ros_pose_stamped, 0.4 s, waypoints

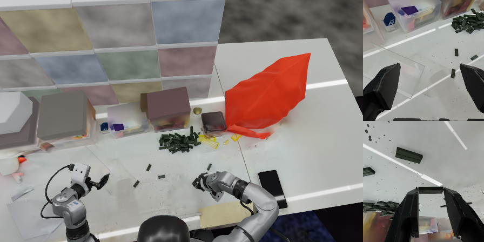R 265 -98 47, 23 38 -90, -74 66 9, 32. L 291 280 177, 71 -33 -62, -36 -93 8, 80. Camera 57 -29 1046, 45 -2 -90, -5 -100 -1
right_pose: {position: {x: 0.2650, y: -0.0982, z: 0.0470}, orientation: {x: -0.390, y: 0.893, z: 0.130, w: 0.184}}
right_gripper: {position: 0.0317}
left_pose: {position: {x: 0.2905, y: 0.2799, z: 0.1771}, orientation: {x: 0.888, y: -0.150, z: 0.418, w: 0.116}}
left_gripper: {position: 0.0798}

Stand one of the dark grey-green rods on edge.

right_pose: {position: {x: 0.2595, y: -0.0881, z: 0.0571}, orientation: {x: -0.127, y: 0.964, z: 0.233, w: 0.027}}
right_gripper: {position: 0.0165}
left_pose: {position: {x: 0.2905, y: 0.2799, z: 0.1772}, orientation: {x: 0.888, y: -0.150, z: 0.418, w: 0.116}}
